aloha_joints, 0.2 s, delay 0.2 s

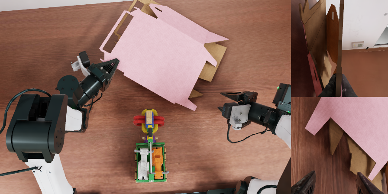R joints -26 88 31 -10 -57 -111, 292 -231 88, 54 67 -51, 76 -14 63, 45. L joints -5 121 38 78 39 -78, 437 103 121, 72 -69 -7, -5 -15 99, 2. Camera 38 20 909, 33 -1 -94, -7 -100 -1
[-0.092, 2.104, 0.657, 1.366, 0.677, -1.369, 0.03, -0.460, 1.532, 0.538, -0.183, -0.999, -1.940, 0.47]

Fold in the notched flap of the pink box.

[-0.120, 2.189, 0.704, 1.423, 0.690, -1.439, 0.00, -0.460, 1.532, 0.538, -0.183, -0.999, -1.940, 0.45]
